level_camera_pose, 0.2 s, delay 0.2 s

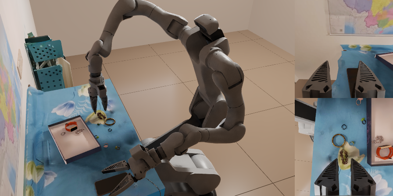R -279 1014 1357, 0 100 1, -88 0 -47, 52. L -164 965 785, -87 38 -31, -33 0 94, 119. Base. Camera 1060, 0 56 83, 100 0 0
R430754589500600501412500453052 L459741446413538469467500594119 B500500500

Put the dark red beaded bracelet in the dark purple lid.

R430759589500600501412500453051
